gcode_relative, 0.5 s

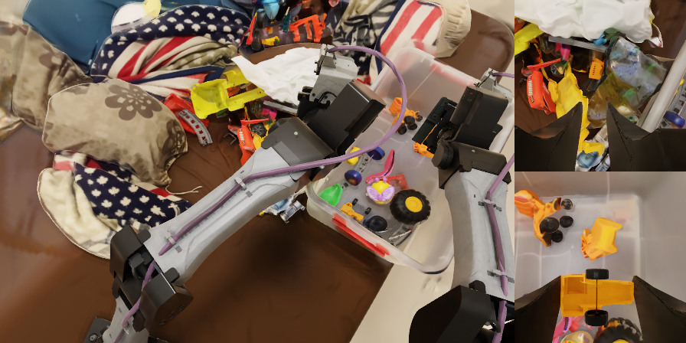R 593 -275 138, 74 -25 -63, -32 -95 0, 67. L 503 11 216, 80 18 -57, 15 -98 -11, 23. Camera 145 2 770, 38 12 -92, 29 -96 -1

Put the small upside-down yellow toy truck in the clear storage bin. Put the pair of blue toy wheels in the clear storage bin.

T1 G91 G1 X-2.1 Y5.8 Z-40.9 A-0.6 B-0.1 C-4.7 S27.3
T2 G91 G1 X0.3 Y65.4 Z-27.4 A-1.9 B1.4 C8.8 S35.1
